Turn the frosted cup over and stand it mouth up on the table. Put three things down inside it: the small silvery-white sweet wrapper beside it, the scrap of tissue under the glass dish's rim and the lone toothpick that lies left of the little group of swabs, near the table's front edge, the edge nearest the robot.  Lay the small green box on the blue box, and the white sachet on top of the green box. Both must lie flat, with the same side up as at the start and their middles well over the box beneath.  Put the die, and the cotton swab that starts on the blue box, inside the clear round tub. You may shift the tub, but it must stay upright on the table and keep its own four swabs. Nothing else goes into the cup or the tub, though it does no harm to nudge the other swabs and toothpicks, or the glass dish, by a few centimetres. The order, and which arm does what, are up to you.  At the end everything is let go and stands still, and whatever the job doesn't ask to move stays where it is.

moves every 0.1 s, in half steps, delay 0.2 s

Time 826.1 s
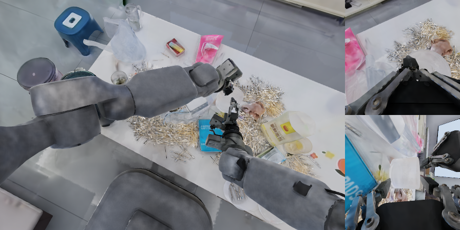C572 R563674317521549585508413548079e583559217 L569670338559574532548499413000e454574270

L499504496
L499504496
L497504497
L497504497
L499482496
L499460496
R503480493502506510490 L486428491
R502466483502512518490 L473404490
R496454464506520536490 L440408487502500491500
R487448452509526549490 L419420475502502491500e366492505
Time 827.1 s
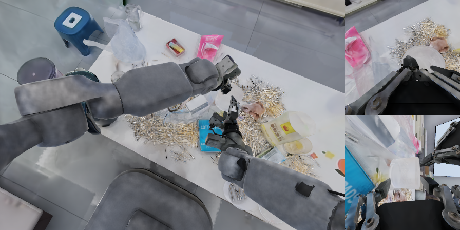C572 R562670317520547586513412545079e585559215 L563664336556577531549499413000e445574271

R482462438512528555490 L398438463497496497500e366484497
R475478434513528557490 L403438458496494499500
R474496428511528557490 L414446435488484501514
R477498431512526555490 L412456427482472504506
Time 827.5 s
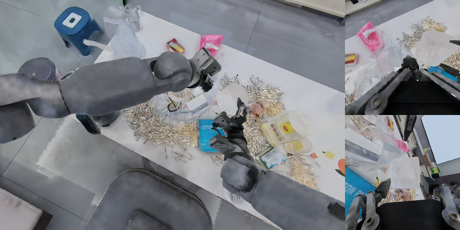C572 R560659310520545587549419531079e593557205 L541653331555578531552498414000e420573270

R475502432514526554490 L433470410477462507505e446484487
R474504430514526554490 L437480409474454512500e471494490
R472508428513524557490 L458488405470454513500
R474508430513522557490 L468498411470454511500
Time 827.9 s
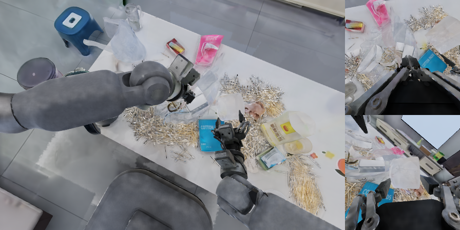C572 R556655299519541589582443509079e595561192 L520650315540587530572490432005e405573264

R476508429512522555490e490522428 L473502414470452511505e530534459
R474510430513522557490e484524426 L467506415468448513505e527522476
R472514428513520559490 L470504419470450515505
R472514430514520556490 L469508417468450513500
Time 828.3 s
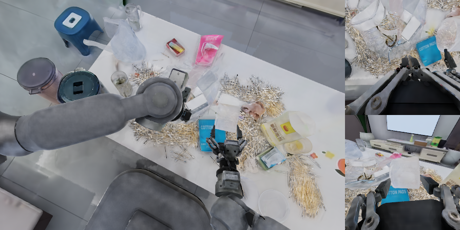C572 R551654288518537591598481488079e593565180 L509653295520596519593488464006e408579255

R472514430514520554490 L465522414468450513500e498484535
R472516430514518556490e437534364 L459538415469448515500e480460576
R471516433514516556490e387542304 L455560446481466515500
R490522418513526561490e356532302 L468576456488478509500
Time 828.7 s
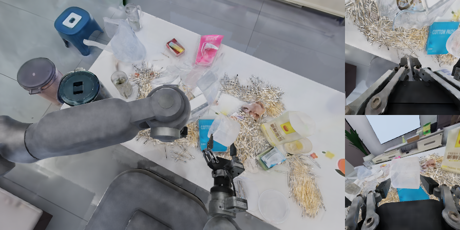C572 R546654277516532593594524475079e587569166 L501658275505600498600495504010e411580254

R497528413513528561490e359516345 L479562470493486506500
R492528416513524559490 L493540487498494500500e499492513
R486524425514520556490 L505514503e498484529
R477518433516518554490e410498444 L500500510
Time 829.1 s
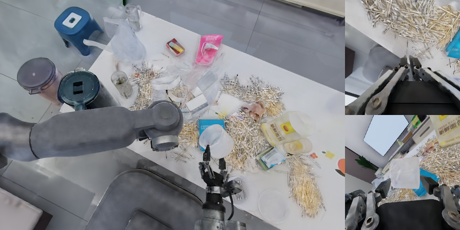C572 R541656265516527595570564470079e564575136 L494672266499599489598502517010e409579256

R471522435516516556490e394498446 L510492508
R478528429517520558490 L510492508
R487542439516518554490 L510492508e503484532
R483550452516514552490 L510492508e502480538
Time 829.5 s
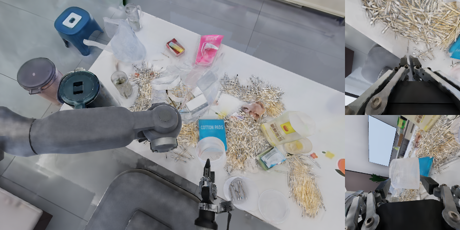C572 R536659253518521596534591474079e547576127 L493674266499599489598503518010e408577259

R492552471510510537490 L505494511
R497550484505506521490 L504498499
R502534498502502510490
R502526498 Le503480532
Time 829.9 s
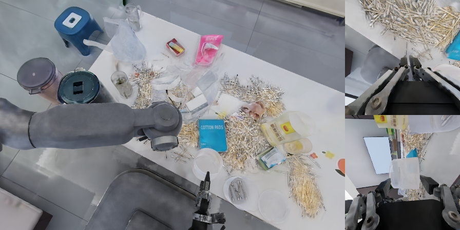C572 R534668246520518596501598481079e536578128 L494673267500600490598502518010e408575263

R500512498 Le503482532
L497500507
R499502496
R499502496
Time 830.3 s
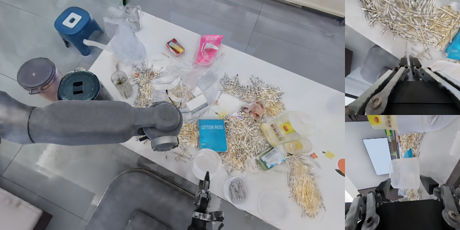C572 R534672246520518596499598482079e534580132 L494673267500600490598502518010e409573265

R499502496
R499502496
R499502496
hold
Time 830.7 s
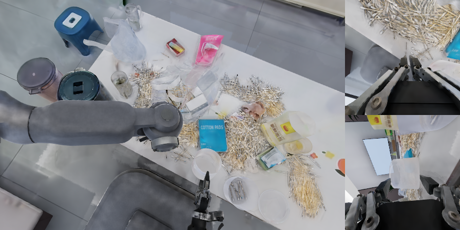C572 R534672246520518596498598482079e534580132 L494673266500599490598502518010e409573266

hold
hold
R500500498500500500514
R500500498500500500511
R500500498500500500507
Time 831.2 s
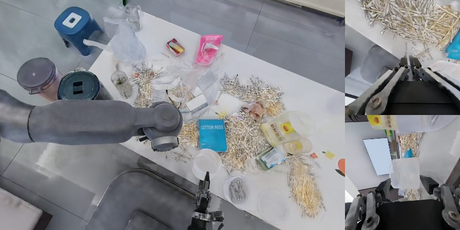C572 R534672246520518596498598482080e534580132 L494673266500599490598502518010e409573266

hold
hold
R498496502
R498496502
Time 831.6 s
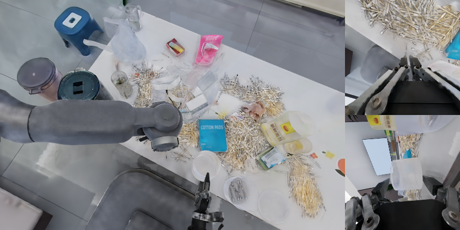C572 R534673245520518596498598482088e535580131 L494673266500599490598502518010e409573266

R500504502490500502500
R500514502480500504500
R500512498475500506500
R497514495471500506500
R492502481477498507500
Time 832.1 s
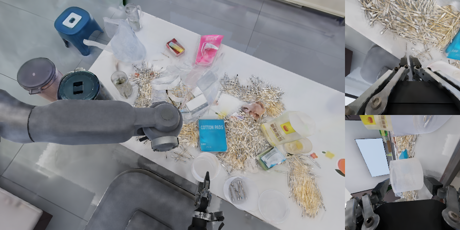C572 R534676245520529594496596471088e536578128 L494673266500599490598502518010e409573266

R489494470483498506500
R491482461486500503500
R490468463488500503500
R492428475494500501500
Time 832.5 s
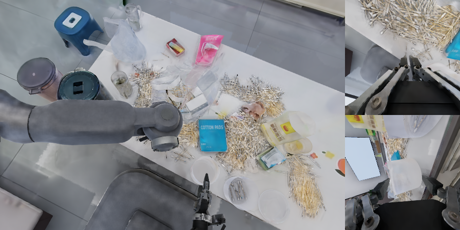C572 R533677240518545587492589456088e542573121 L494673266500599490598502518010e409573266

R499394486498500498500
R522404499490494494500
R545426510482490492500
R587458532468484485500e582468502
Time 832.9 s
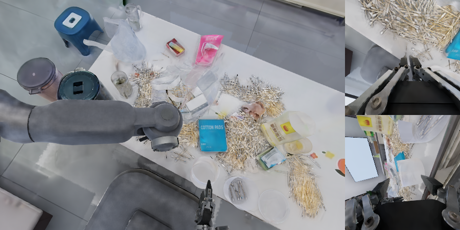C572 R533664235518551584493586449088e548564113 L494673266500599490598502518010e409573266

R610484545458478478500e588486528
R634488560459478474500
R635490564459478474500
R634490567459478474500
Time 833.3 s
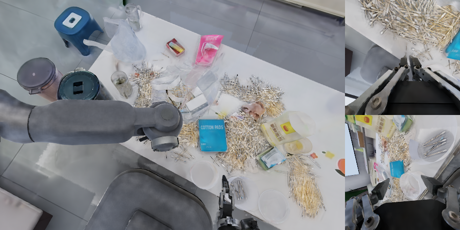C572 R549661238514572568509567427088e565558114 L494673266500599490598502518010e409573266

R636490570459478474500
R636494568458478475500
R637500564456478475500
R626498562462480476500
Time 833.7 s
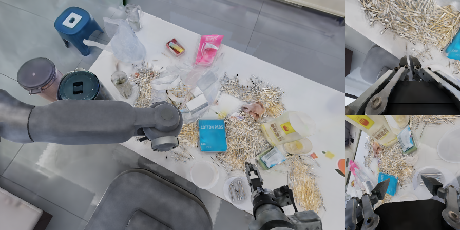C572 R573662246517589542533535412088e582562132 L494673266500599490598502518010e409573266

R613500557465482479500e516530611
R577502540474488485500e506522581
R552498533486496491500
R524500515493498495500
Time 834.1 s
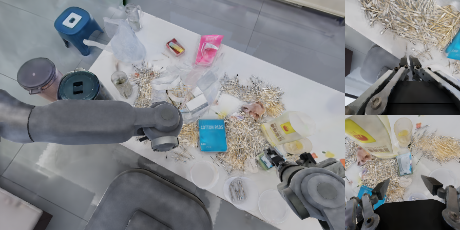C572 R596663255527595518549503413088e588567152 L494673266500599490598502518010e409573266

R510498508
hold
hold
hold
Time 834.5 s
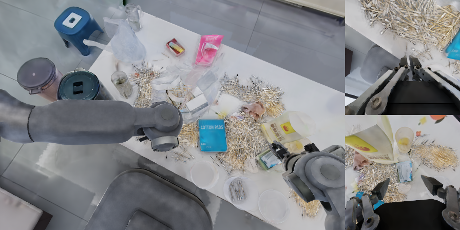C572 R601663257529595514550498414088e589568158 L494673266500599490598502518010e409573266

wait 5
L500516500
L498534500
L495560495498504502500
L492576492
L490562494
L491540496
